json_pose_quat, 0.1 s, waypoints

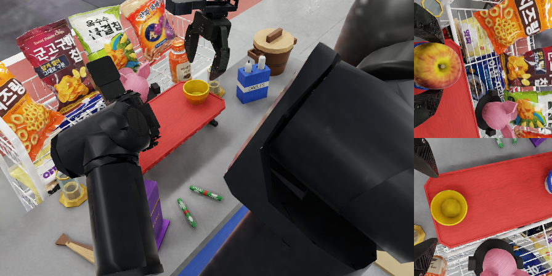R 499 -187 149, 8 25 -97, 95 -30 0, 94. L 528 96 138, 68 -20 -71, -29 -96 -1, 70. Camera -13 426 726, 44 -55 -71, -78 -62 0
{"right": {"position": [0.499, -0.187, 0.149], "rotation": [0.077, -0.799, -0.587, -0.106], "gripper": 0.094}, "left": {"position": [0.528, 0.096, 0.138], "rotation": [0.054, 0.913, -0.136, 0.380], "gripper": 0.070}}

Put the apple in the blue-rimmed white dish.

{"right": {"rotation": [0.076, -0.799, -0.587, -0.105]}, "left": {"position": [0.528, 0.096, 0.135], "rotation": [0.057, 0.914, -0.134, 0.379], "gripper": 0.093}}
